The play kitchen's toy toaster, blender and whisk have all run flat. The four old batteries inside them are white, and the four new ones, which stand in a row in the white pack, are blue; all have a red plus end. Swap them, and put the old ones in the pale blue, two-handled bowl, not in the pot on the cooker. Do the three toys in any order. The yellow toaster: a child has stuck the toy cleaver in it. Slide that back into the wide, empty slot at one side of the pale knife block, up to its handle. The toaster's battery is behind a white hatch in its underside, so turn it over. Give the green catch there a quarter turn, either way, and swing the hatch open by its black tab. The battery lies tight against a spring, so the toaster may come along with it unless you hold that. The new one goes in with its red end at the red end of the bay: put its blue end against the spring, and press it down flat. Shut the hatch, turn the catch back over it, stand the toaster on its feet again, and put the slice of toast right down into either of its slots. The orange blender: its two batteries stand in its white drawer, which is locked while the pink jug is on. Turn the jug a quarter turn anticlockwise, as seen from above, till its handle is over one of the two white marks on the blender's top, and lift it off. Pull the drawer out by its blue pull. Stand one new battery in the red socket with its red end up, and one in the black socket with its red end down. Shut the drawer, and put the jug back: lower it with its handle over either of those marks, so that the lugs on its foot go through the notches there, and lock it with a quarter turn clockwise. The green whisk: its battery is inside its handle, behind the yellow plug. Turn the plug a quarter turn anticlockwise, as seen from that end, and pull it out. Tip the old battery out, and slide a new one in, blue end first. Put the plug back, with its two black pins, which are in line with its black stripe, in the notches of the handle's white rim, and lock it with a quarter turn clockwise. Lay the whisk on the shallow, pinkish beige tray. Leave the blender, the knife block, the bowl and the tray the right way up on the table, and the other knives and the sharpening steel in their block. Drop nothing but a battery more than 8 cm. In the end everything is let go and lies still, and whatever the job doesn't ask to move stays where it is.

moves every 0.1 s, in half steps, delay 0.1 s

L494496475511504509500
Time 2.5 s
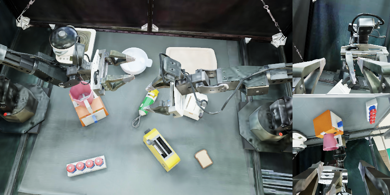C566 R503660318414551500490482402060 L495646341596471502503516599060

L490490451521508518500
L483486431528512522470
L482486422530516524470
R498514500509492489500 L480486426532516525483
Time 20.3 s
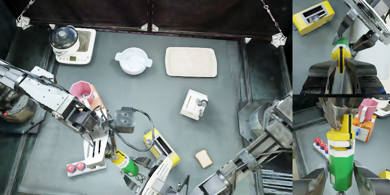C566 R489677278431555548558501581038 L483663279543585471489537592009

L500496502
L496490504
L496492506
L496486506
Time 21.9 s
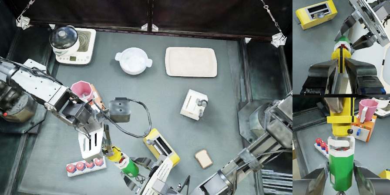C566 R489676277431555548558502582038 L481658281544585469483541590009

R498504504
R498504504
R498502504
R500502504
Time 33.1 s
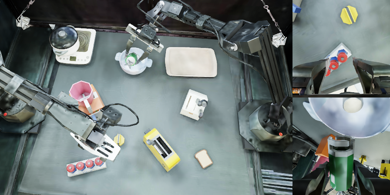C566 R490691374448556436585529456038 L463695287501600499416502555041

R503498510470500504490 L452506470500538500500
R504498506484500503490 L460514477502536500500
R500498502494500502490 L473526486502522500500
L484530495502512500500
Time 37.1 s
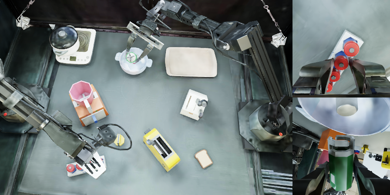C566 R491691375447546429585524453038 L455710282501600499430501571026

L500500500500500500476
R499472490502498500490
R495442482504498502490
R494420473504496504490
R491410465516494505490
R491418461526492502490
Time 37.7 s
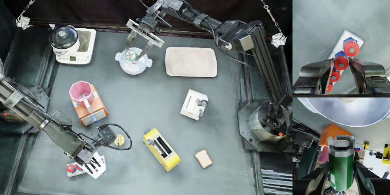C566 R490685374447547429585524453038 L455710282501600499430501571026

R492434453536490499490
R492452443541488493490
R493462437545488493490
R491468435545488493490
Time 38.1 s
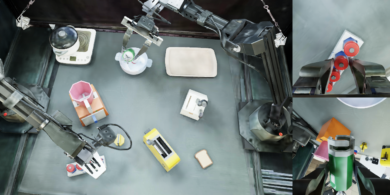C566 R489676366454564439589531465038 L455710282501600499430501571026

R491472437545488493490
R491474437545488493490
R493474429546488496490
R494472423546488498490
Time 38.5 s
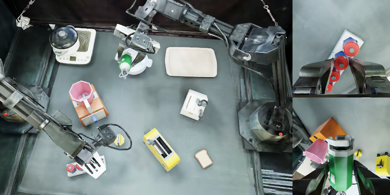C566 R487672357460578453591534478038 L455710282501600499430501571026

R496472417546486498490
R498474418546486499490
R500478416548484500490
R502480418548484502490
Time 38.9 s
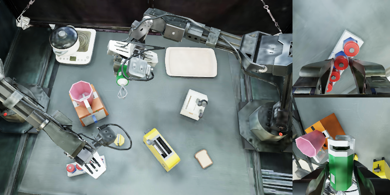C566 R485668343464589473593536495038 L455710282501600499430501571026

R504484418546484501490
R506484420546482503490
R508486420546482505490
R510488423546482505490
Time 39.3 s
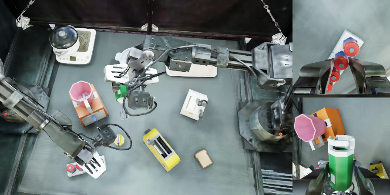C566 R485666328465594496592535516038 L455710282501600499430501571026

R512490423546480507490
R514494425546478507490
R514496425548478508490
R512500427547478510490
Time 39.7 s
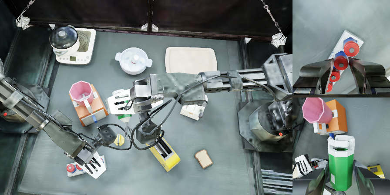C566 R487665316462591514589532533038 L455710282501600499430501571026

R512504427545476509490
R509506429545476509490
R507510430545476509490
R505516432545474509490
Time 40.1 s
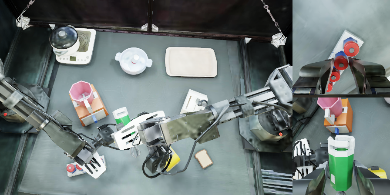C566 R489666303454583531582526551038 L455710282501600499430501571026

R503528432545474509490
R501536432546474507490
R501536438542476507490 L504470496498500498490
R500534444540476507490 L508440495496500494490
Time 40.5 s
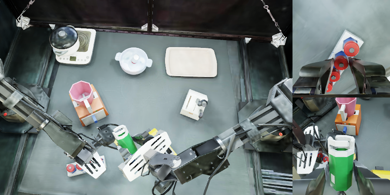C566 R489669291445572542573517566038 L455710282501600499430501571026

R499528456534480507490 L513426491495500492490
R500532450538478507490 L515414489495500492490
R500536442542476507490 L513412493494500494490
R501526456532480504490 L522406498491496489490
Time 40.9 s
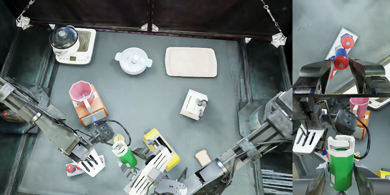C566 R489673282436561548564508576038 L455699281502600498430503571026

R502514476520488502490 L532406502487494483490
R498504496510494501490 L538414507485494481490
R498504504508496501490 L541414509485492481490
R500504506508498501490 L544410507485494481490
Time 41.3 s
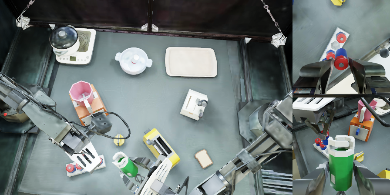C566 R489675277433556549560502580038 L457686282509599492429512569026

R500504504508498501490 L536428505487496483490
R500504502 L538428507487496481490
L540420507486494479490
L544408507486494477490
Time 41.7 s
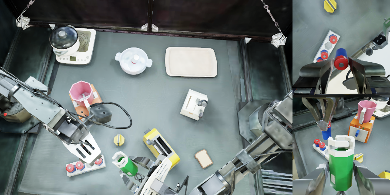C566 R489676278432554550559500581038 L462673283519597484429525565026

L545406509484494477490
L543406511484494477490
L543404511484494475490
L550412508482492473490
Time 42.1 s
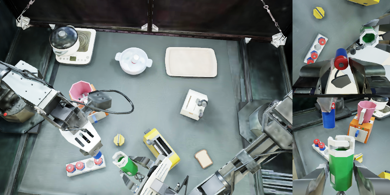C566 R489676278432554550559500581038 L467661284529593478430536561026

L554422504482494473490
L550434504484494475490
L542466501489496483490
L532490498495498488490
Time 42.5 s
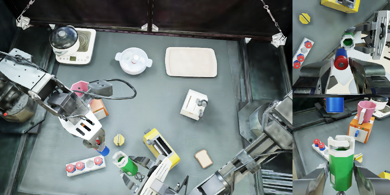C566 R489676278432554550559499581038 L474651284542586470433551554026

L529502494499498492490
L524512498
L518516497
L516516497
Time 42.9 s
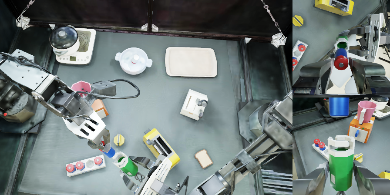C566 R489676278432554550559499581038 L477653283544584470434553553026

L516516497
L514514495
L512514497
L510506499
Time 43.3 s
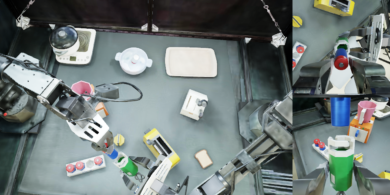C566 R489676278432554550559499581038 L478655282544585470434553553026

L508502499
L508500501
L508500501
L508500501
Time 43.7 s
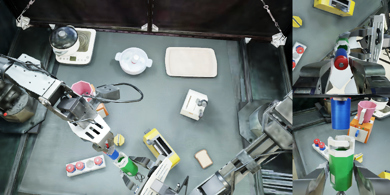C566 R489676278432554550559499581038 L479656282544585470434553553026

L506498498
L504496498
L504496498
L504496500
L502494498
L502494498
hold
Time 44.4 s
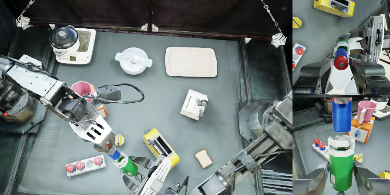C566 R489676278432554550559499581038 L479656282545584471434553553026

hold
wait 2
L500506498
L502510496498502500490
L504516494
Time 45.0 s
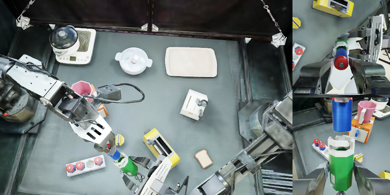C566 R489676278432554550559499581038 L480656282545584470434554553026

L502516496
L500516500
L498512502
L496512502
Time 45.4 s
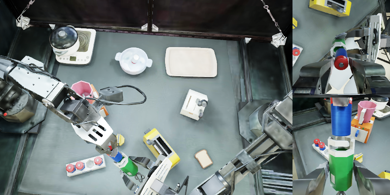C566 R489676278432554550559499581038 L481656281546583469435555553026

L496512504
L496512504
L496508502
L498506502
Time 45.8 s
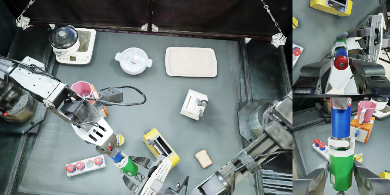C566 R489676278432554550559499581038 L480657281545584469435555553026

hold
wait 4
L502502500
L504506498502498500490
L504510496
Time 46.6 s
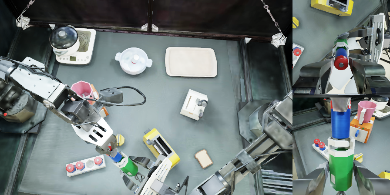C566 R489676278432554550559499581038 L480658281545584469435554553026

L506512496
L507512490
L507514490
L503512492
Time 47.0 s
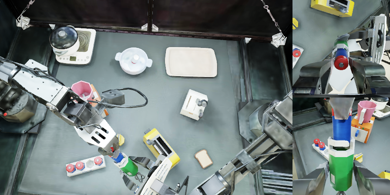C566 R489676278432554550559499581038 L482660280545584470434554553026

L503512492
L505514490
L503512492
L505512492
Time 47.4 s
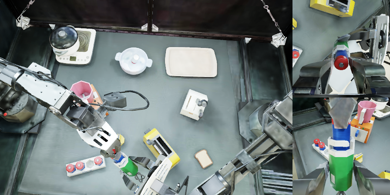C566 R489676278432554550559499581038 L483662280545584470434554553026

L505512492
L505510492
L500506494
L500502494
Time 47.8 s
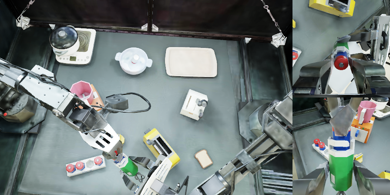C566 R489676278432554550559499581038 L484664279545584470434554553026

L498502496
L498500496
L498500496
L498498496
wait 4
L498500500500500500514
L500498498500502500512
L500498498500500500510
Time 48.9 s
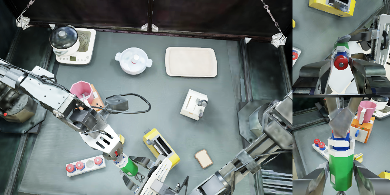C566 R489676278432554550559499581038 L483664279545584470434554553036

hold
L495460516498496498500
L486424531496494496500
L480438549498482504494
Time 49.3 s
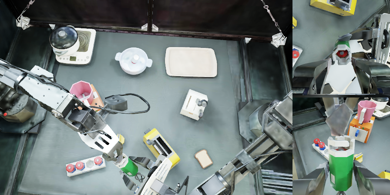C566 R489676278432554550559499581038 L482662279544585471434553553036

L483474565501472514494
L485524563506472525500
L488548555508476527500
L491558543508480525500
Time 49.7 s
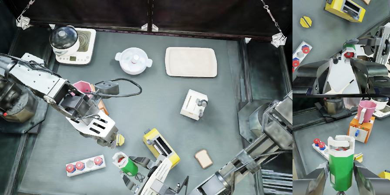C566 R489676278432554550559499581038 L478659287540589477423546544031

L495572542510478527500
L497580542510474529500
L499564534508480521500
L499564534506478521500
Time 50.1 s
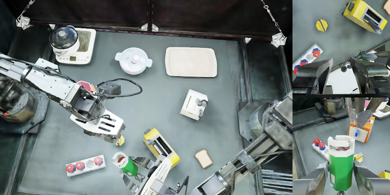C566 R489676278432554550559499581038 L477670292528595485412532536031

L501574536508476523500
L501564534506478521500
L503566534506478521500
L501574536508474523500
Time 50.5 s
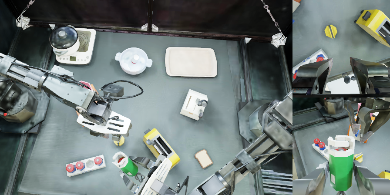C566 R489676278432554550559499581038 L478681297518598492405519525031

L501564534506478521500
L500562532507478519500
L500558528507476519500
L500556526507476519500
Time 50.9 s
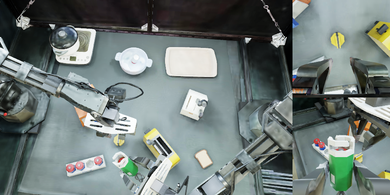C566 R489676278432554550559499581038 L479692300508600497401509515031

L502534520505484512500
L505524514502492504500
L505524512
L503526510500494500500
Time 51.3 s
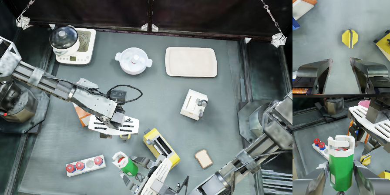C566 R489676278432554550559499581038 L479699301503600499400503508031

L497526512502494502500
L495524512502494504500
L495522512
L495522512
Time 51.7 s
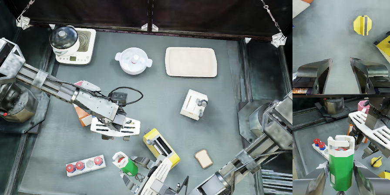C566 R489676278432554550559499581038 L479702301502600499400502507031

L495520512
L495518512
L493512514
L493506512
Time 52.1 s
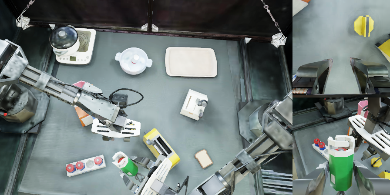C566 R489676278432554550559499581038 L480705301502600500400502507031

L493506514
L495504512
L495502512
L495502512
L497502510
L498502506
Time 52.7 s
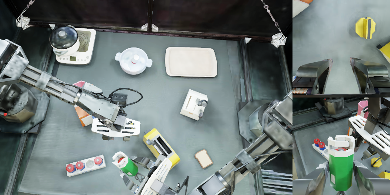C566 R489676278432554550559499581038 L479706302501600500400501505031

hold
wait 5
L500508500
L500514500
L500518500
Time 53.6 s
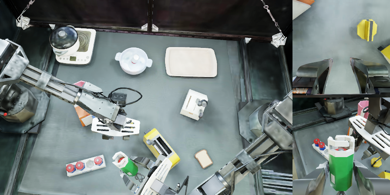C566 R489676278432554550559499581038 L479706303501600500400501505031

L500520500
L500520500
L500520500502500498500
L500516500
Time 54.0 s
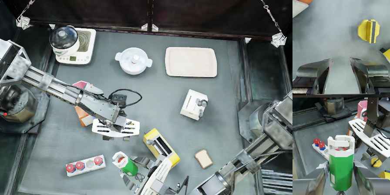C566 R489676278432554550559499581038 L479709303501600500400501505031

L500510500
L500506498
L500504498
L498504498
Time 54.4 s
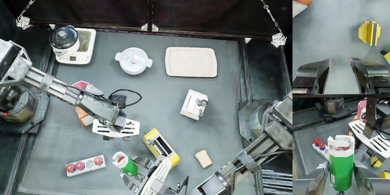C566 R489676278432554550559499581038 L479710303502600501400502504031

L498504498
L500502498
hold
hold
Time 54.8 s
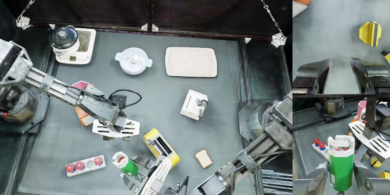C566 R489676278432554550559499581038 L479711303502600501400502504031

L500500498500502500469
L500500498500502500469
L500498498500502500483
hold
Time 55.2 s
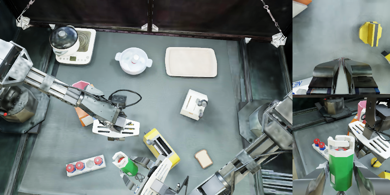C566 R489676278432554550559499581038 L479711303501600501400501504000

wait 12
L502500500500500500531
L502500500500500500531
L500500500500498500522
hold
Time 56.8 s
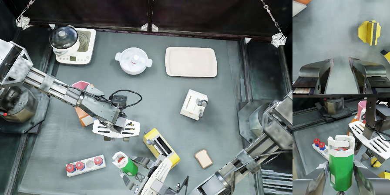C566 R489676278432554550559499581038 L479711303502600501400502505030

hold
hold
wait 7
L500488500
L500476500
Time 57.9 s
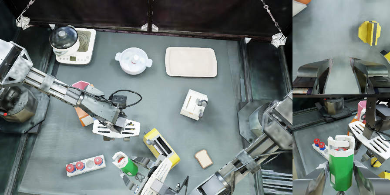C566 R489676278432554550559499581038 L479711303501600501400501504030

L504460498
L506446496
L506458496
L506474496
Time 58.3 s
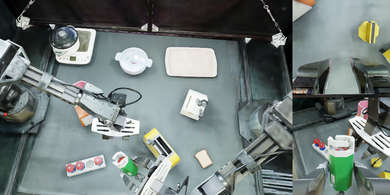C566 R489676278432554550559499581038 L478706303500600501400500504030

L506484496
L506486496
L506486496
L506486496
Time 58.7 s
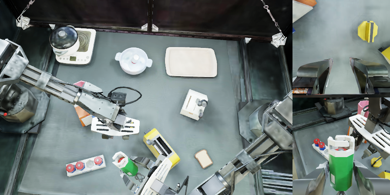C566 R489676278432554550559499581038 L478705303500600501400500504030

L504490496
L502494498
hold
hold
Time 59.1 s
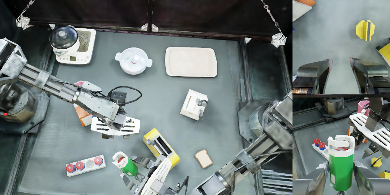C566 R489676278432554550559499581038 L479704303501600501400501504030

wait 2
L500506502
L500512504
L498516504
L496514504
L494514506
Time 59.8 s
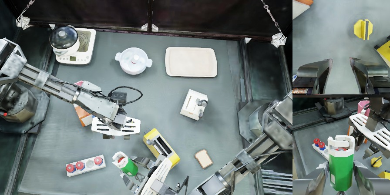C566 R489676278432554550559499581038 L480704303503600500400503505030

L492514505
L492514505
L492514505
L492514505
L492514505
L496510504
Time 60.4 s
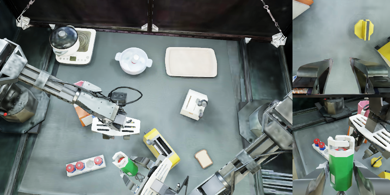C566 R489676278432554550559499581038 L479705303502600501400502505030

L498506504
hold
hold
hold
